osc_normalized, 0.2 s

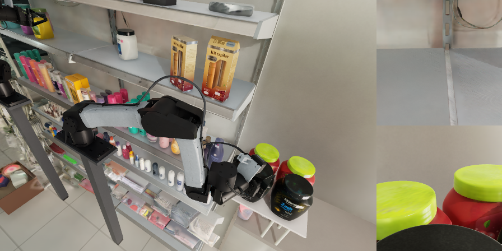R 251 -780 135, 89 -45 5, -45 -89 -2, 84. L 256 320 427, 98 0 -18, 0 -100 0, 98. Camera -242 -742 600, 71 36 -60, 50 -86 8

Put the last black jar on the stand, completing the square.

[0.000, 0.006, -0.011, 0.011, 0.001, 0.001, -0.40, 0.000, 0.000, 0.000, 0.000, 0.000, 0.000, -1.00]
